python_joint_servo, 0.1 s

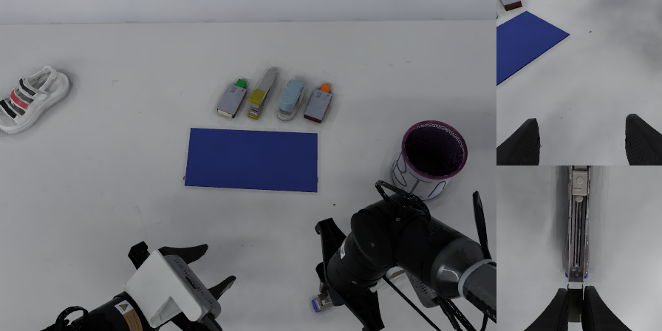R joints 36 94 -53 11 51 96, 212 -102 61, -4 16 -99, -93 -36 -2, 7. L joints -41 84 -16 15 -38 -11, 234 54 88, 57 -68 -46, -77 -64 0, 48. Camera 1 8 868, 44 0 -90, -1 -100 0
right.servo_j([0.621, 1.633, -0.921, 0.200, 0.893, 1.676])
right.gripper.move(0.007)
left.servo_j([-0.716, 1.474, -0.280, 0.269, -0.667, -0.184])
left.gripper.move(0.048)

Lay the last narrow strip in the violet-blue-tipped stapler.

right.servo_j([0.612, 1.657, -0.907, 0.222, 0.871, 1.666])
right.gripper.move(0.002)
